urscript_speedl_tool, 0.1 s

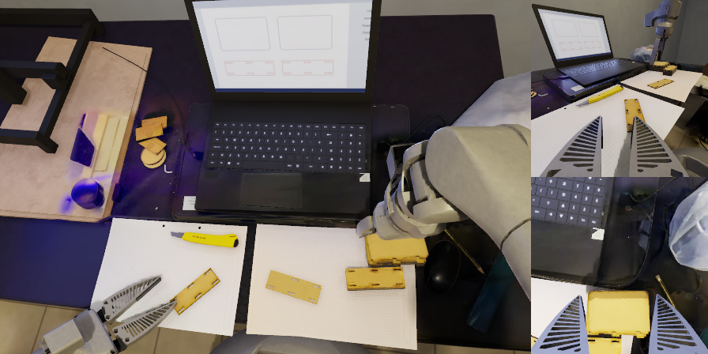R 127 765 232, 0 99 14, 100 -1 7, 114. L -322 791 128, 74 34 59, 61 5 -79, 50. Camera 812, -13 90 42, 99 15 0

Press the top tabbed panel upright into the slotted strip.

speedl(in_tool([0.006, -0.004, 0.015, 0.02, 0.01, 0.01]), a=5) # right
rq_move(10) # right
speedl(in_tool([-0.011, -0.002, 0.006, 0.00, 0.00, 0.00]), a=5) # left
rq_move(148) # left
